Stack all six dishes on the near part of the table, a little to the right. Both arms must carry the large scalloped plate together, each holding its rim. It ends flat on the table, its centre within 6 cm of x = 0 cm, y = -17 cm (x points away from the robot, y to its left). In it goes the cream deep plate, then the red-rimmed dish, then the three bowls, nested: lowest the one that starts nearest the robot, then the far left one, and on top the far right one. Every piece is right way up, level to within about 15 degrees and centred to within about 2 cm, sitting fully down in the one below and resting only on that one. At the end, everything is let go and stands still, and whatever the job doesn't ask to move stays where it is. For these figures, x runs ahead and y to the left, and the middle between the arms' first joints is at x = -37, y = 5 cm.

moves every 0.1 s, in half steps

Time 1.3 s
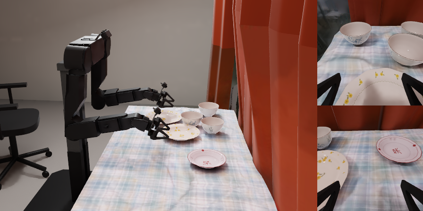C520 R512678640592538494493500400099e391675639 L523677752593536491490500400100e404675776

R496502517494494497460 L491504515491506511460
R491504533487486495460 L483506534482510522460
R480510560477472490460 L478500563477512531460
R469514572466462485461 L475500571470518539462
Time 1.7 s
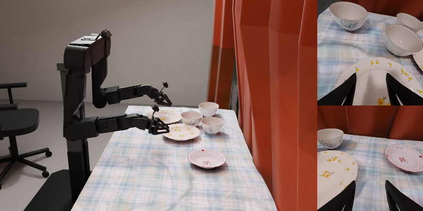C520 R511676649596528502506488401040e390674637 L518681755580552471482475405040e404673782

R465520570460458486477 L479498571468520540478
R471516567458456484493 L485502566468518542493
R474518563458454484500 L490506563468518543500
R474522559456454484500 L492504559464520544500
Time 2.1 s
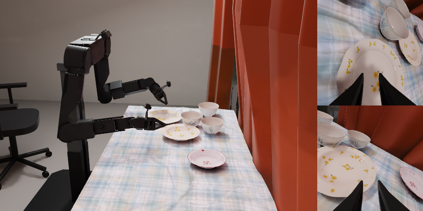C520 R506676663595517526531456415024e388670626 L511681763553561440479441422024e409668796

R476524555456454484500 L491510565467518546500
R478524555458454484500 L490512563467518546500e545450582
R485518550456456482500 L486514564465518546500e545442586
R489512547456456480500 L477524571471524551500
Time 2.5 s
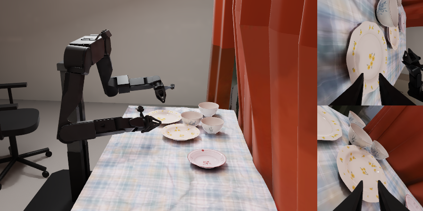C520 R501679676584515551546429447024e393666614 L506681774522551417491416446024e416658811

R487512550458456480500 L484520560474516541500
R485516550458456482500 L487520552481510532500e541420582
R485514552458456482500 L486520536496508521500e525432564
R485512552456456480500 L497518528511502509500
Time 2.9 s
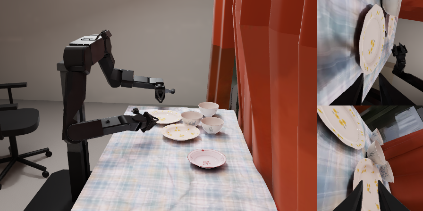C520 R496681688567523571545412487024e404661607 L503684782507543410504410457024e422647823

R484510556458454478500 L507498505
R482506560460454478500 L506496495e514474521
R481506564460456480500 L504496496e517464526
R477500571464458480500 L497502506506506503500
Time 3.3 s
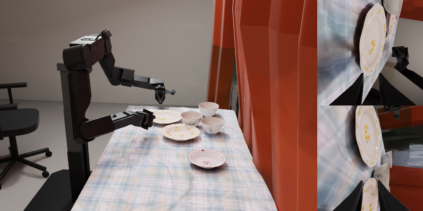C520 R492684701547538580529408527024e419658605 L503685780505543410504410457024e424643826

R482496560474470483500 L507492509
R485494552485478490500 L508494501e514466523
R489494533493488495500 Le513466525
R499492514 L491508507506504503500
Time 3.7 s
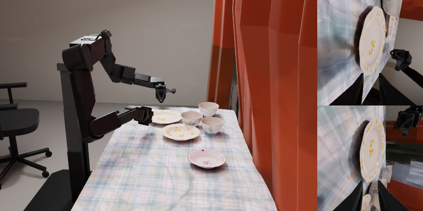C520 R489684709539544581520410539024e427656607 L504684782506544411504410456024e426640829

R504494500
R504496500
R504496500
R504496500
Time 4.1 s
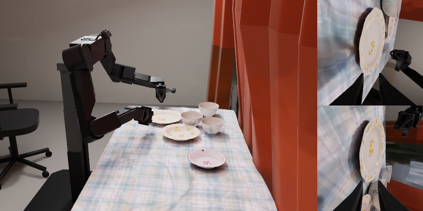C520 R489684709539544581520410539024e427656607 L504684782506544410504410456024e426639829

R504496500 L498504496
hold
hold
hold
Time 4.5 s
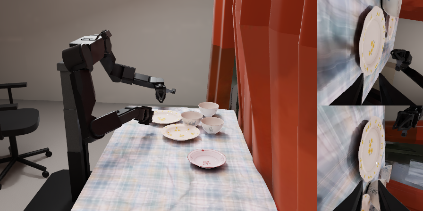C520 R489684709539544581519410539024e428656607 L504684781506544410504410457024e426639829

hold
R503516506 L504516496
R507532513 L505532489
R513560527 L508550477
R517578532 L504564459e528518479
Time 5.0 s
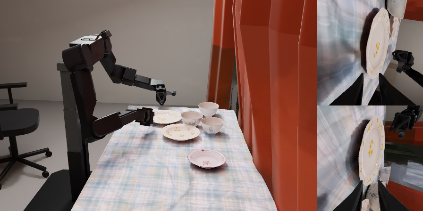C520 R491688713539541582516409538024e429658611 L505690779507544411502410456024e428641827

R518568536497502506500 L503552451e526510483
R520552536497502506500 L500534458
R521530532 L506512463
R521520526 L506506461
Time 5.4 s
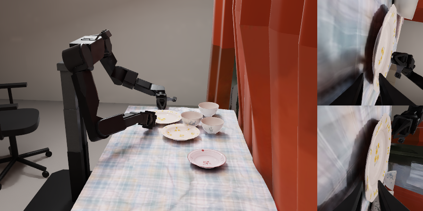C520 R494694720539543582518410539024e432661618 L505697773507544411504410456024e431643824

R514520517 L500504466
R512520515 L501500470e512496501
R509516507 L502496478e510492503
R504512502 L499496488
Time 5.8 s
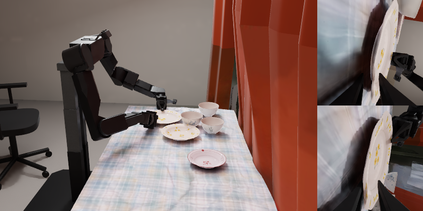C520 R496696724538543582518410539024e434662622 L505698767506543410504410457024e433644823

R504510498 L502494498
R504510498 L502496498
R504510498498502502476 L502496498500500498476
R502510498498502502476 L502494498500500498476
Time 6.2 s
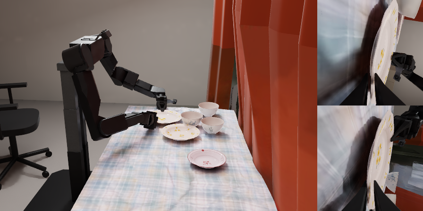C520 R496697723539544581519410539008e434662622 L505698767507543410504410457008e433644823

R502504500500500500490 L500496498500500498491
hold
hold
hold
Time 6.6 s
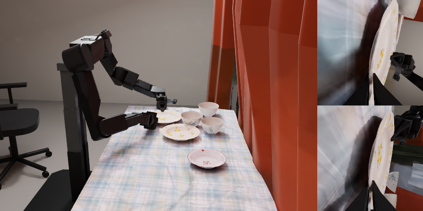C520 R496697723539544581519410539005e434662622 L506698767507543410504410457006e433644823

R500496502 L498494498
R500492502 L498492498
R500480502 L500480498
R500472500 L498470496e500480516
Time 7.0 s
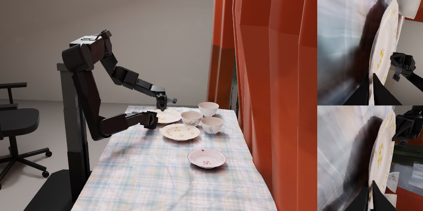C520 R496696723538545581519410540006e435662622 L505697767507544411505410456006e432643824

R500460500 L500460496e498476520
R500456498 L498458496
R500468496 L497472492
R500478498 L499484492
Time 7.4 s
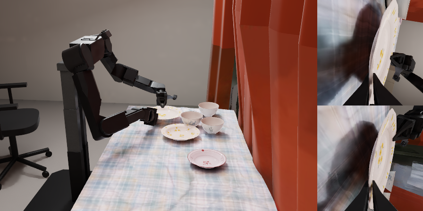C520 R496691724539544581519410540006e436661621 L506691768507545411505411455005e432639827

R498488496 L499492492
R498490498 L499494492
R498490496 L499494492
R498490496 L499494492
R498490498 L500496496
R500494500
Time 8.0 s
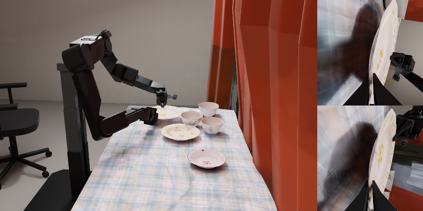C520 R496691723539544581519410540006e436661620 L506691767507544411504410456005e432639827

R500496500
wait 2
R492492485 L491494487
R483488472 L481490474
R472482445 L466484443
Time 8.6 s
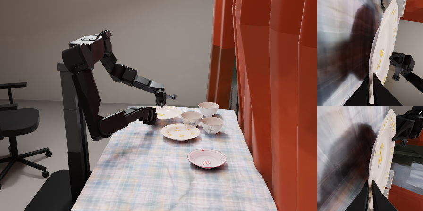C520 R495689719538544581518410540006e434659616 L504689763508543410504410457005e430639828

R463478429502498500495 L456480426500500500496
R458478408502496500495 L448480403500500500496
R457486394500496500495 L446484391500500500496e474532481
R462492383500496500495 L454488384500500500496e481546468
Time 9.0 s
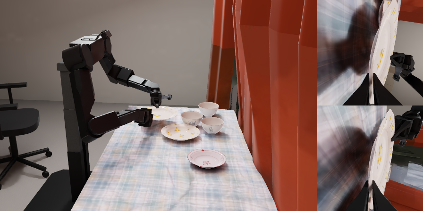C520 R488684701536543583516410540006e426651600 L496684745511544411505410457006e426642826

R469496377498496502495 L455494380500498500496
R477500378498496502495 L462494381500496500496
R479504379498496500496 L466494381500496500496
R481514377496498502496 L468502383500496500496
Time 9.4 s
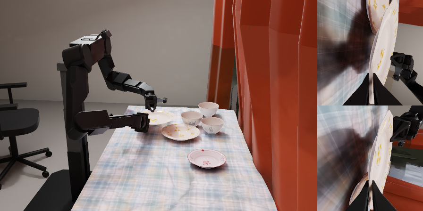C520 R484681677531542585513409540005e416638585 L489682722515543411507410457006e425653816

R485518373496498504496 L469508379500496500496
R489516372496498502496 L475506378502496500496e509562411
R491514372496500502496 L479502375502496500496e512560402
R490516368496500502496 L479502374
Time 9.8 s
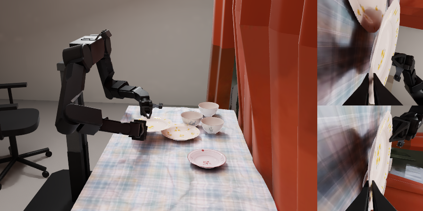C520 R481681653526542587511409541005e409626576 L484683698519544412510410457006e426665799

R489522370496500502496 L477506374500498500495
R491530370 L479514377500498500495
R487538371496502504496 L477522376500498502495
R488548389496504504496 L481532393
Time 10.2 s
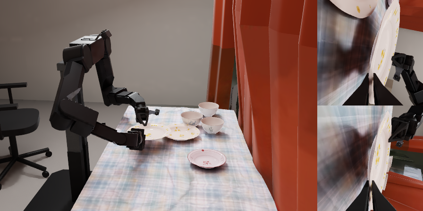C520 R479683633523541588508409540005e406620573 L481685678523543413511410458006e427671782

R490554405494506505496 L485536409
R489558433497506506496 L490542439e496512444
R493560452497506506496 L491546455e494508458
R493558473496506504496 L492546477
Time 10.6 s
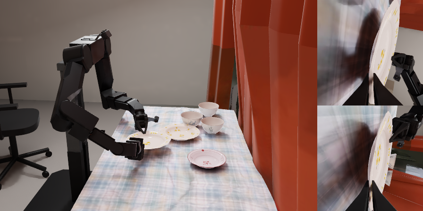C520 R478690621523542588509409541005e406622574 L480692665523543413511410458006e427674771

R494552484498506504496 L493542487
R491546487496504504496 L489536491
R491542489496504504496 L487534491
R491534489496502504496 L487526491
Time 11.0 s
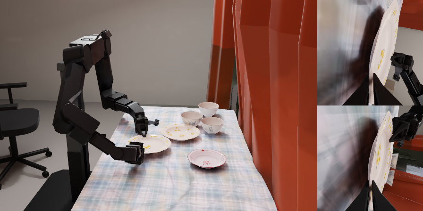C520 R478694620524542588509409541005e407626576 L480696665523543413511410458006e427674771

R491526489496502504496 L487518491
R491522489496504504496 L489512491
R489522489496502504496 L489512491
R489520489496502504496 L489512491
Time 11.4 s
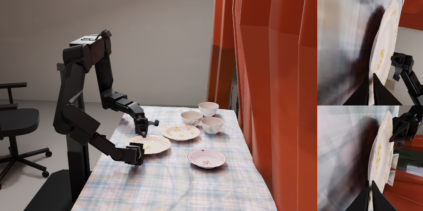C520 R478695620523541588509409540005e407627576 L480697665523543413511410458006e427674771

R489520489496502504496 L489512491
R493516491 L489508493
R495512494 L492506497
R495508494 L494504499
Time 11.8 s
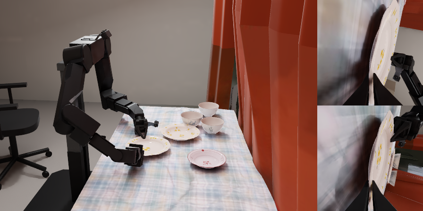C520 R477697619523542587510409541005e407627577 L479698664523544413512410457006e427674770

R498504496 L496502498
R498502496
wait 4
R500504500 L500504500
R500508500 L500508500
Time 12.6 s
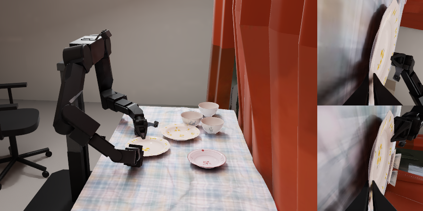C520 R477697619523543587510410541005e407627577 L479698664522544413511410457006e427674770

R499506494498502500517 L498506504500500500517
R499504492498502502517 L499504508500498500517
R497498488500500502513 L497504514502498500514
R497494488 L500502522
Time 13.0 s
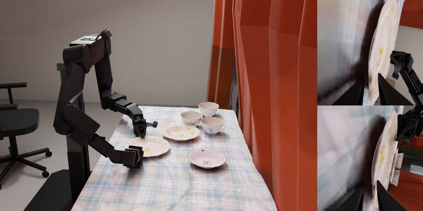C520 R477699618524544586512410543020e407627577 L478698664522543413511410458021e426674770

R496490480 L501496530
R495486474 L502498538
R492484463 L499500552
R490484457 L500498556
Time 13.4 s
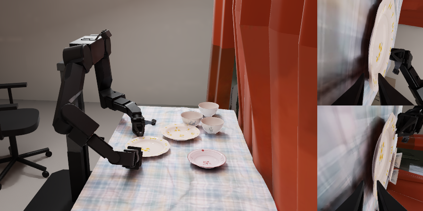C520 R475697613523544587511410543020e407626576 L475696668521543412509410458022e424674775

R505484455500506500506 L515488569500492502505
R522482458500508500506 L534482579500486500505
R564472461500522500500 L560472596500470498500
R603460461500538498500 L575466607500458500500
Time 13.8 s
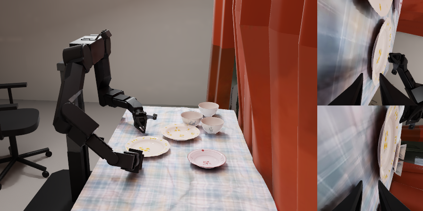C520 R481696604532547582520412543025e407625575 L481692682531543415516410460026e419673782

R630446470499548494500 L586458612498450498500
R632448478498556498500 L592454615498446496500e450504499
R632442494500554496500 L583460602498454498500e463504492
R635436504499552494500 L573466587498462498500
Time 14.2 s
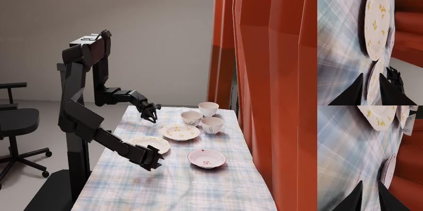C520 R506691592563554555541416535025e412623575 L496686702556544430527410466026e411673784

R622440512501540494500 L554468559498476498500
R607448527505526491500 L547474549500484496500
R581460524505516493500 L531482529498490496500
R560466518508508495500 L524486520500494498500
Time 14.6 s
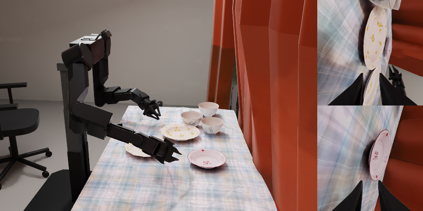C520 R524685593574554541546416527025e418625577 L500684708561544434530410469026e411673784

R535476510506504495500 L520490514
R519484506 L519486512
R507490509 L519488512
R507490511 L519488512
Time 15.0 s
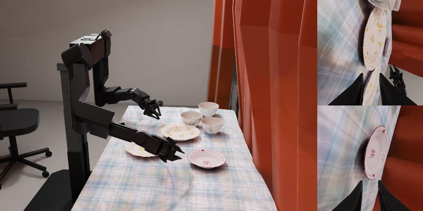C520 R526684593575553540546415526025e420625578 L501684708561544434531410469026e411673784

R507490511 L515492510
R507490509 L507496507
R507490509 L502500504
R505492506
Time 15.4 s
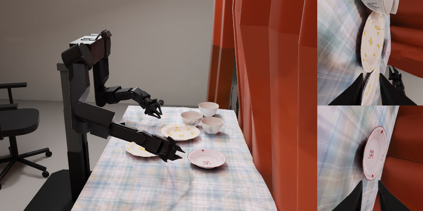C520 R527683593575552541546415524025e420625578 L502682709563543435530410470026e412673784

R503494506
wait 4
L509516493
L517534486
L530562475
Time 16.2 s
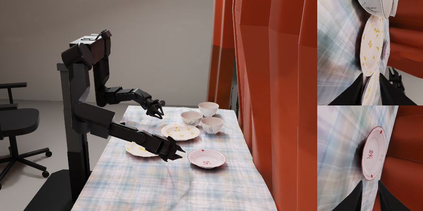C520 R527683593575552541545414524025e420625578 L506684709564541435528409471026e414673783

L536578460
L535568452
L529552453503502506500
L522534462
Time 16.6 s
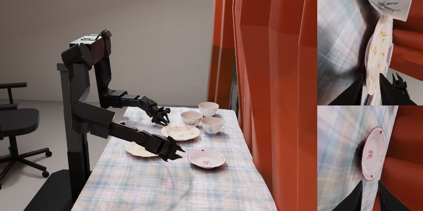C520 R527683594575551541545414524025e420625578 L514693702564541435529409471026e420674777

L517530468
L509526475
L508522477
L500516484
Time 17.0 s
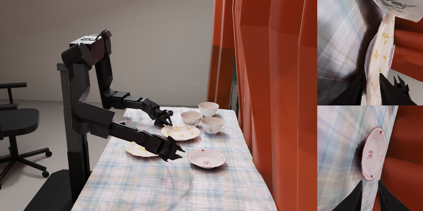C520 R527683594575551541545414524025e420625578 L517696698564542436530409471026e424674773

L497512488
L493510491
L493510491
L493510491
L493510491
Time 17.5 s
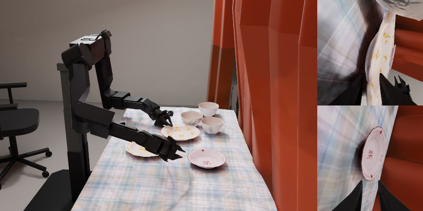C520 R527683594575551541545414524025e420625578 L517696698564542435530409470026e424674773

L495506492500502502474
L498504496500502500474
L498502498500500500489
L498504500502500502495
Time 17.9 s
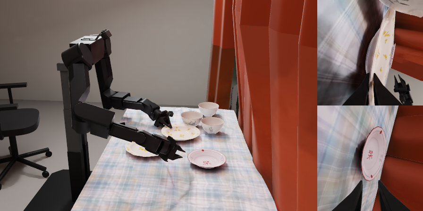C520 R527683594575551541545414524025e420625578 L517696697564542435529409470006e425674773

L498502500500500500495
L498502500500500500495
L494500497
L491494493
L486476483
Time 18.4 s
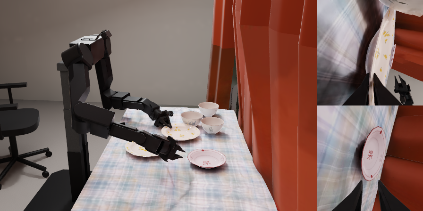C520 R527683594575551541545414524025e420625578 L517696697564542436530409470006e425674772

L481462476
L481448472
L479436470496502496495
L488442477493502493495
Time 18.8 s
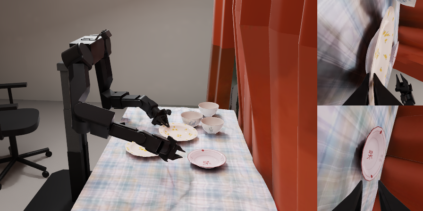C520 R527683594575551541545414524025e420625578 L513693694561548437535412467006e425675770

L498450484491502491495
L501466494493500493495
L504470498495500492495
L504470496495500492495
